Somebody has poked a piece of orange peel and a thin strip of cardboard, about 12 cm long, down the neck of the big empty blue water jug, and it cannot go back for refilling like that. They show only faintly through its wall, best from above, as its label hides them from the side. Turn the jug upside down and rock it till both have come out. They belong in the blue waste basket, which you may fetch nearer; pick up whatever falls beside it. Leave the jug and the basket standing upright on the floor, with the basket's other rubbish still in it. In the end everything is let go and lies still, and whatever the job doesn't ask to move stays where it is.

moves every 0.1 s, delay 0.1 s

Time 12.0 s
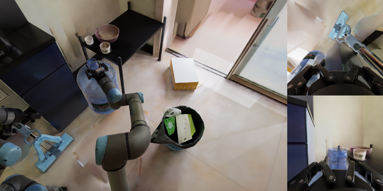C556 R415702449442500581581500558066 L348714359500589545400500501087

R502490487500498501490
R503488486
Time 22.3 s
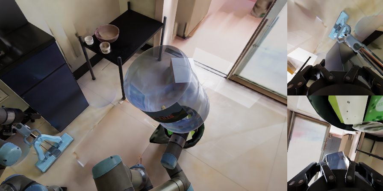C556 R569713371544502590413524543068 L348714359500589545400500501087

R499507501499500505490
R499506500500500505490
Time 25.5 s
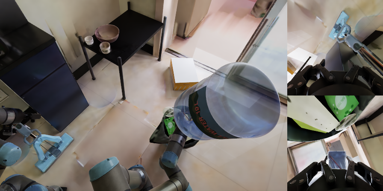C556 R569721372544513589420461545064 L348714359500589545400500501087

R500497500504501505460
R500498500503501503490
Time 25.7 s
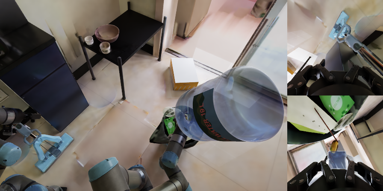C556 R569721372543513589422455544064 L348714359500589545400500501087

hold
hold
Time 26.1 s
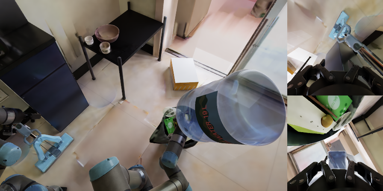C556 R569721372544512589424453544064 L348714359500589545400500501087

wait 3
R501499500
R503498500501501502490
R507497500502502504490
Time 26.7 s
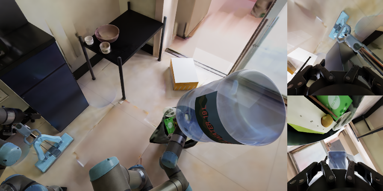C556 R569721372544512589423453544064 L348714359500589545400500501087

R512495499504503507490
R516494499505503509490
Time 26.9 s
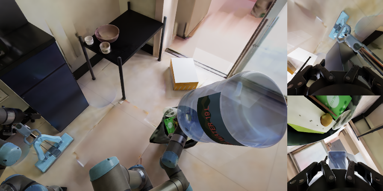C556 R571720372545512589425450544064 L348714359500589545400500501087

R520493499507504511490
R522492499508505512490
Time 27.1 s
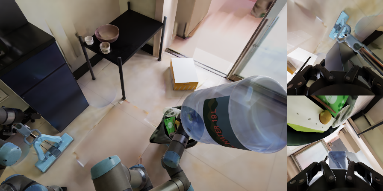C556 R574719372546511588429444544064 L348714359500589545400500501087

R525491498510506513490
R529490496511507515490
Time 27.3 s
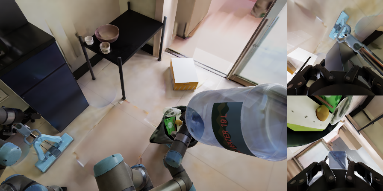C556 R578718371548510587435436542064 L348714359500589545400500501087

R532490495512507516490
R534489494513507517490
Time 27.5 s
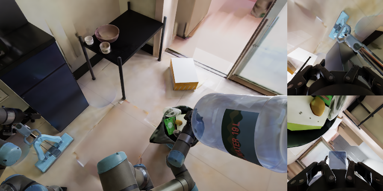C556 R583716371551508586444428540064 L348714359500589545400500501087

R536488494515507518490
R537488493516507519490
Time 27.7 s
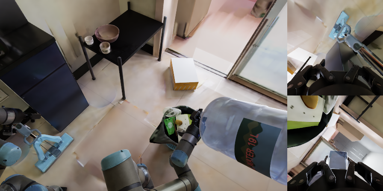C556 R589714369554506584454419535065 L348714359500589545400500501087

R539488491517507520490
R541487489518508520460
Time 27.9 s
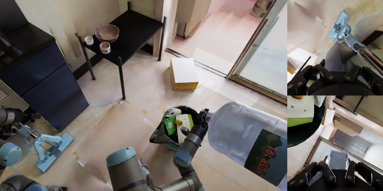C556 R596712368557504582466410528067 L348714359500589545400500501087

R541487488519507520460
R542488487519507519460
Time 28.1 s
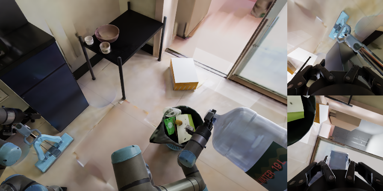C556 R603709366560502580479404518067 L348714359500589545400500501087

R542489485520507519490
R542488485521507519490
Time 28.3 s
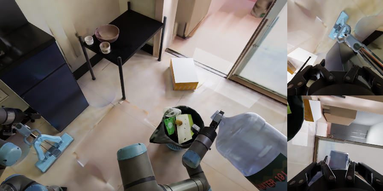C556 R611707363564499577492401506067 L348714359500589545400500501087

R542489483521506519490
R541489482521505519490
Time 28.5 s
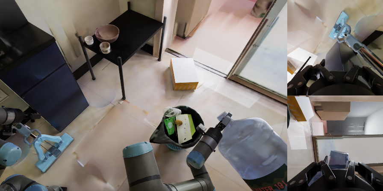C556 R618705360567497574504400492067 L348714359500589545400500501087

R540490480522505518490
R539490480522505517490
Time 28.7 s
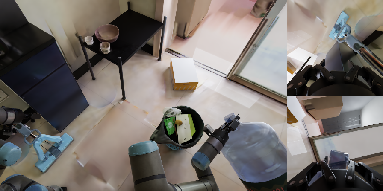C556 R626703356570495571515403479067 L348714359500589545400500501087

R539492479522505516490
R537492479521504515490
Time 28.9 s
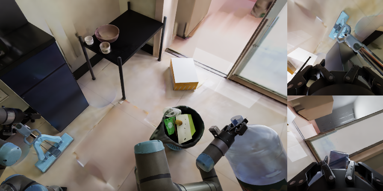C556 R633701353573492568524410464067 L348714359500589545400500501087

R535493478521503515490
R533493479520503514490
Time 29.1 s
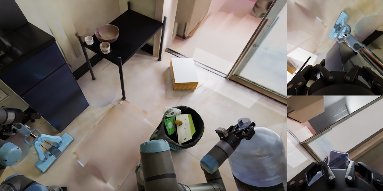C556 R640700349575490565531418452067 L348714359500589545400500501087

R530494479519503513490
R528495480518503511490
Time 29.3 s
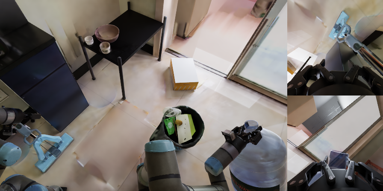C556 R645699345577488562537428441067 L348714359500589545400500501087

R526495480517502510490
R524496482516501509490
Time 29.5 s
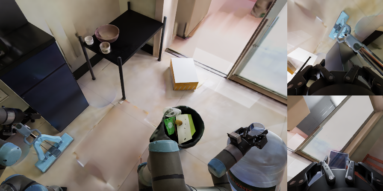C556 R650698341579487559540438433067 L348714359500589545400500501087

R521496483515501508490
R518498486513501507490
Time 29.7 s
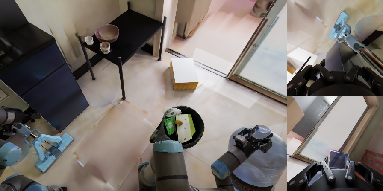C556 R654697337580485557543448426067 L348714359500589545400500501087

R515498488511501506490
R513498490508501504490
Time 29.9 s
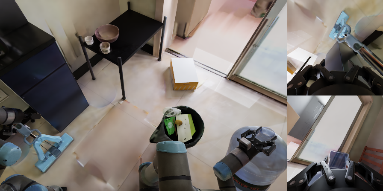C556 R657697335581484556545456422067 L348714359500589545400500501087

R510498492506501503490
R506499495504501502490
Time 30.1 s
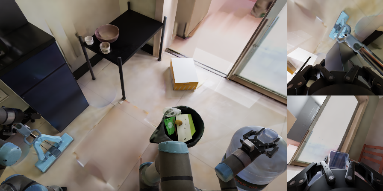C556 R659696333582483555545461420067 L348714359500589545400500501087

R503500497
hold
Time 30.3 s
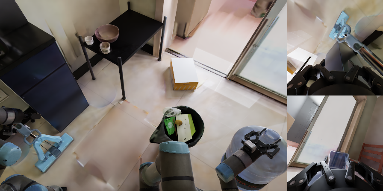C556 R660696332582483554545463419067 L348714359500589545400500501087

hold
hold
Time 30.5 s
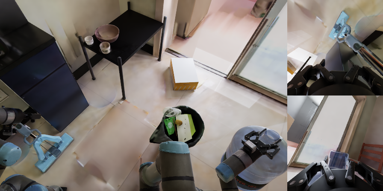C556 R660696332583483554545463419067 L348714359500589545400500501087

hold
R500502500501500502490
R500503500503500503490
R500506500506500505490
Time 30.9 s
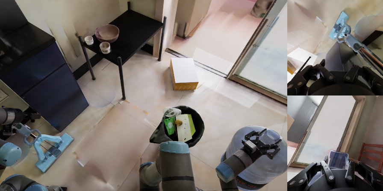C556 R661697332583483553545465418067 L348714359500589545400500501087

R499506500507500506490
R500509500508500508490
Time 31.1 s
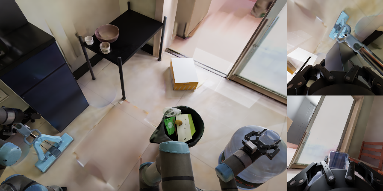C556 R661697332583483553546469417066 L348714359500589545400500501087

R500509500508499508490
R499508501508499508490
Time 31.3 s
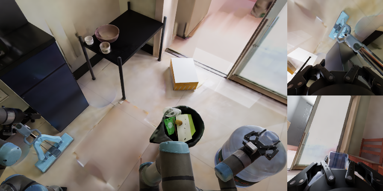C556 R661699332584485552548476416066 L348714359500589545400500501087

R499508501508500508490
R500509501506500506490
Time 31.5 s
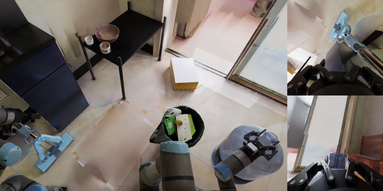C556 R661700332585486552549483415065 L348714359500589545400500501087

R499507500504500504490
R499508500
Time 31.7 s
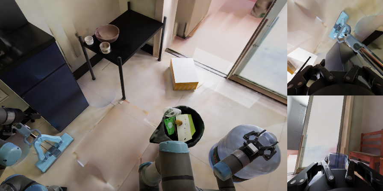C556 R661702332585487551550488414064 L348714359500589545400500501087

R499509500
R500506500500500500524
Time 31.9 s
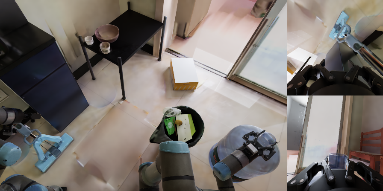C556 R661703332585487551550489414063 L348714359500589545400500501087

R500506500500500501524
R501505500500500501524
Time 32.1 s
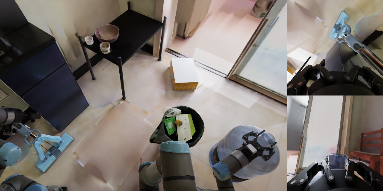C556 R660703332585487551550489414066 L348714359500589545400500501087

R500502500500500501518
R498499499
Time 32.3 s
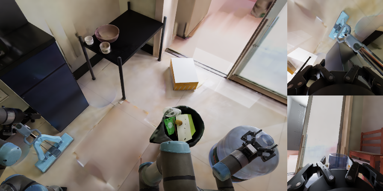C556 R660704332585487551550489414085 L348714359500589545400500501087

R496497498500501502500
R492495495500502504500
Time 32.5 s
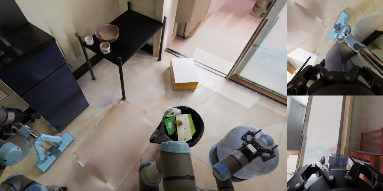C556 R660704332585488551550489414087 L348714359500589545400500501087

R490493493501503505500
R488492493501503505500
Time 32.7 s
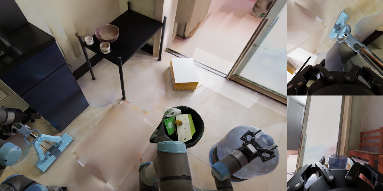C556 R659702331586490549549490413087 L348714359500589545400500501087

R490494494500502504500
R490495494500502504500
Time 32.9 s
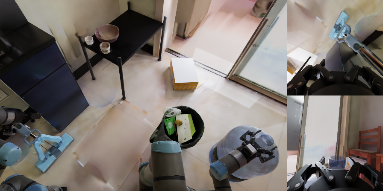C556 R657701329587492548547492412087 L348714359500589545400500501087

R489495494500502505500
R488493493500503505500
